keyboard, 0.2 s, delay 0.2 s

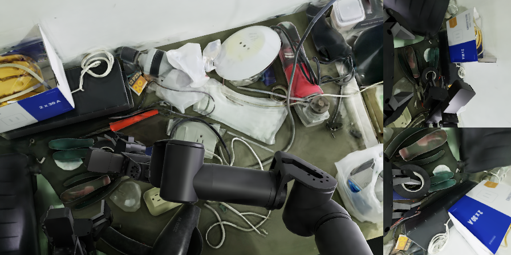R -204 1149 265, -59 68 44, 26 -35 90, 42. L -250 1065 119, -9 59 80, 99 0 11, 107. Camera 1199, 0 96 26, 100 0 0

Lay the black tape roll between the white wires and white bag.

R> a1 s1 x42
